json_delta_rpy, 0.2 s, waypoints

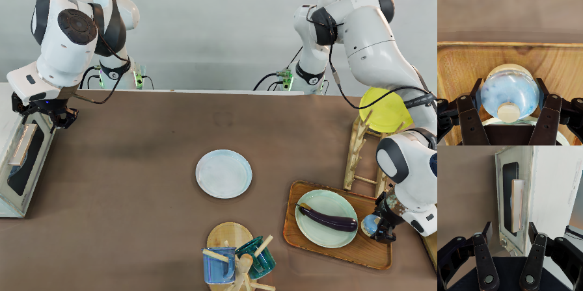R 528 -462 254, 0 -53 -85, 0 -85 53, 60. L 707 464 27, -2 3 -100, 96 -28 -3, 64. Camera 1045 -51 890, -59 6 -81, 2 100 6

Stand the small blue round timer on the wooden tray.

{"right": {"grip": 0.67}, "left": {"position": {"x": 6.6, "y": -0.7, "z": -6.8}, "rotation": {"roll": -1.7, "pitch": -0.9, "yaw": -0.5}, "grip": 0.28}}
